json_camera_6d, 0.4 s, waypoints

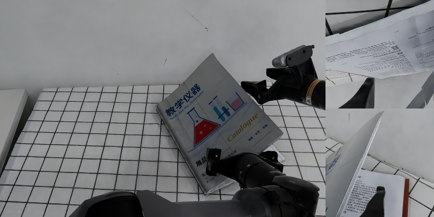R 234 -72 680, -52 -28 81, 83 -41 39, 77. L 151 104 604, -12 -13 98, -99 -7 -13, 92. Camera 588, -3 -67 -74
{"right": {"position": [0.234, -0.072, 0.680], "rotation": [-0.218, -0.869, -0.444, 0.826, -0.406, 0.391], "gripper": 0.077}, "left": {"position": [0.151, 0.104, 0.604], "rotation": [-0.087, 0.988, 0.124, -0.988, -0.070, -0.135], "gripper": 0.092}}

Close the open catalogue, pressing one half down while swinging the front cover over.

{"right": {"position": [0.236, -0.112, 0.650], "rotation": [-0.179, -0.818, -0.547, 0.824, -0.429, 0.371], "gripper": 0.098}, "left": {"position": [0.164, 0.139, 0.608], "rotation": [-0.187, 0.982, -0.029, -0.977, -0.189, -0.100], "gripper": 0.098}}
